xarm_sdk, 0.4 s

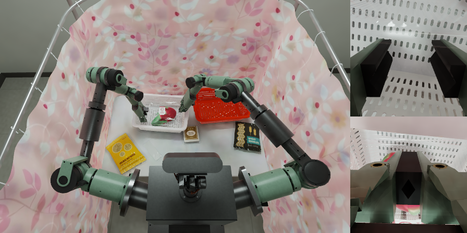R 555 25 112, 1 35 -94, -100 0 -1, 0. L 543 269 39, 6 -15 -99, -100 -7 -5, 37. Camera -183 29 1303, 50 2 -87, 0 -100 -3
right.set_servo_cartesian([554.6, 25.2, 112.3, -179.4, 20.3, -89.8])
right.set_gripper_position(0)
left.set_servo_cartesian([543.2, 268.7, 38.6, -176.8, -9.0, -86.4])
left.set_gripper_position(417)

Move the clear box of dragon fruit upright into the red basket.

right.set_servo_cartesian([553.7, 32.4, 112.2, -179.6, 19.9, -89.8])
left.set_servo_cartesian([545.6, 259.2, 36.5, -176.4, -11.2, -85.9])
left.set_gripper_position(420)
